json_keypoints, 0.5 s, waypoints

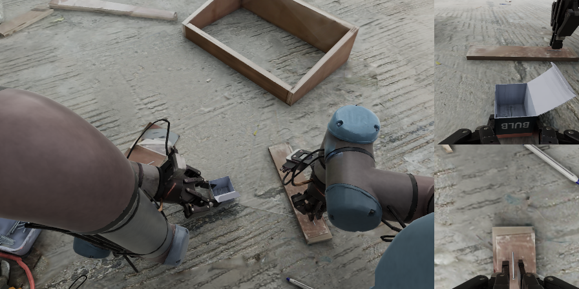R 412 -211 36, 0 0 -100, -11 99 0, 13. L 489 17 19, 14 -78 -61, -99 -17 0, 47. Camera 59 38 759, 62 -4 -78, -7 -100 0
{"right": {"points": [412.6, -210.9, 156.4, 414.2, -227.6, 36.5, 410.7, -195.1, 36.4]}, "left": {"points": [472.3, 110.6, 91.9, 455.7, 11.3, 18.5, 521.8, 22.8, 18.6]}}

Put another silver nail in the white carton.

{"right": {"points": [410.8, -210.8, 145.3, 412.8, -227.6, 25.4, 408.6, -195.1, 25.3]}, "left": {"points": [472.4, 110.6, 92.1, 455.9, 11.5, 18.6, 521.9, 22.9, 18.8]}}
